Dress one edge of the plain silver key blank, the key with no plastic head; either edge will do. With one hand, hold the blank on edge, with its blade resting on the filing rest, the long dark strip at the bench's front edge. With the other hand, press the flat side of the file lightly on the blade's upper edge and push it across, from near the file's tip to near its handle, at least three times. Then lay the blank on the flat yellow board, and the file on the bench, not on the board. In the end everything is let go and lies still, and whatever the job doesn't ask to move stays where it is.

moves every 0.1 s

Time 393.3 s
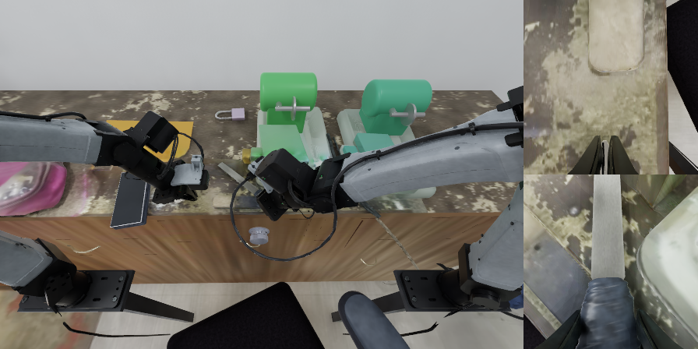C554 R502628326457581540569500572033 L458627326544590503501503400007

L500497502
L500498502
L501498502
L500498501
L500498501
L501498502
L501499502
L501499502
L501499502
L501499502
L500505500499499501494
L498511498497499502494
R499494500501500501490 L497514497496499503494
R497487501501500503490 L497517497495499504494
R495473502503500507490 L498515497496500503521
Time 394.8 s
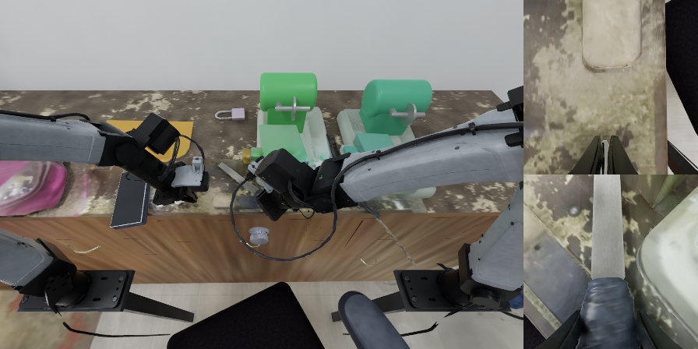C554 R502628326457581540569500572033 L457629325542591501500501400009

R493459503505499510490 L498510499497499502521
R482457497502508508490 L500499502501499500515
R470456491500515507490 L502491504504499498500
R456456492501523509490 L505477508509500494500
R449463492501526511490 L506464511513499492500
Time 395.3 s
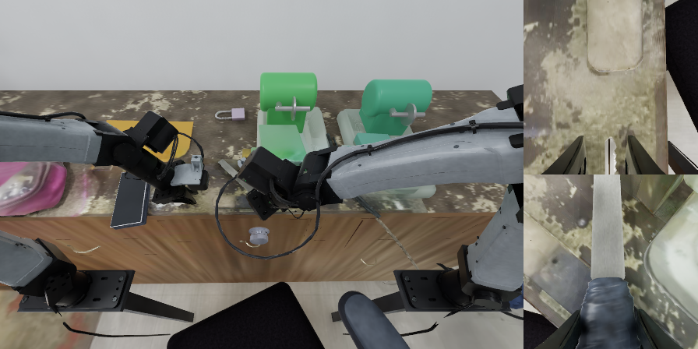C554 R498623323468584544578497563033 L458625326545589505501505400026

R462468496502521512490 L505472508510499493500
R467470500503521513490 L496483517505499496500
R467469500503522512490 L488491527
R462472499503523512490 L483492537
R461473496504524513490 L483496538
